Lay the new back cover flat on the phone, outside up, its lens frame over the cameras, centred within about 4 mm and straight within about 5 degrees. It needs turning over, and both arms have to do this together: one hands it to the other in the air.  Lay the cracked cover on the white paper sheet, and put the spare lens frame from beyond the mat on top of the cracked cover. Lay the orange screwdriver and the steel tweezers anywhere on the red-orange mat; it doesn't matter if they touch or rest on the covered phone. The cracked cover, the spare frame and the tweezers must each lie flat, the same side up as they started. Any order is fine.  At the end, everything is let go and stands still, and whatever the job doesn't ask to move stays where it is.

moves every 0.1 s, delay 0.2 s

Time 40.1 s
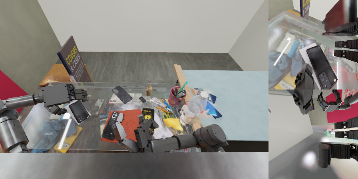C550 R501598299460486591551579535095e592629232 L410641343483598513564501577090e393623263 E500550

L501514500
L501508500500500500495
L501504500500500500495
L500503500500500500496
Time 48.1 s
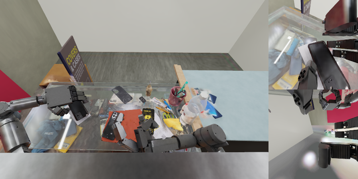C550 R501598299460486591551579535095e592629232 L411642342483598510562503578057e395624262 E500550

L500497500500500500505
L501499500500500500506
L500500500500500500506
L500500500500500500506
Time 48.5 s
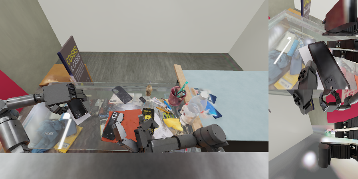C550 R501598299460486591551579535095e592629232 L411639343483598511562502578057e394623264 E500550

L500499500500500500505
L500493500500500500505
L500487500500500500506
L505479498496499499506
L511473496493498498506
L520473492488496497507
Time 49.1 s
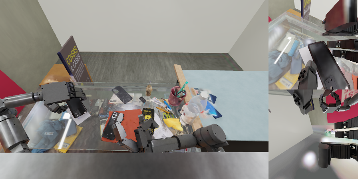C550 R501598299460486591551579535095e592629232 L411635342484598509562503579057e395623265 E500550

L527474489482494496507
R497501501 L532479487479494496507
R495501503501500501500 L536484485477493495506
R488502505502500501500 L538485485476492494505
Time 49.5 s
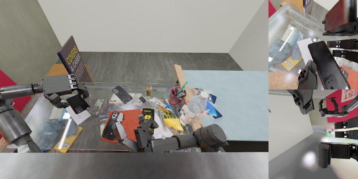C550 R501598299460486591551579535095e592629232 L421624338490598484556519581057e399620272 E500550

R482503507503500501500 L538484485475492494506
R476504510504500501500 L537485485475493494506
R472504512504500502500 L537485485475493494505
R474504511504499502500 L538485484475492494506
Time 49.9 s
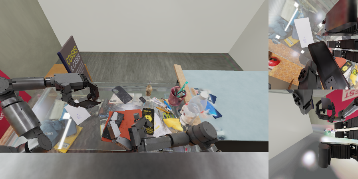C550 R495600302461482590550578537095e588628236 L438617331504585447550544575057e409616277 E500550

R477503509503499501500 L538485484475492495506
R484501506 L533487486478494495506
R490501504501500501500 L529489488482495495506e536486500
R496500502 L520493491487496497505e534486499
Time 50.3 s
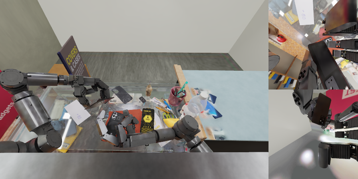C550 R484601306460476589548577542095e580626244 L454611324519557420547566559057e420611280 E500550

L513494494491497498505
L506497498496499499506
L501499499500500500507e506496500
L500499500500500500506e505497500
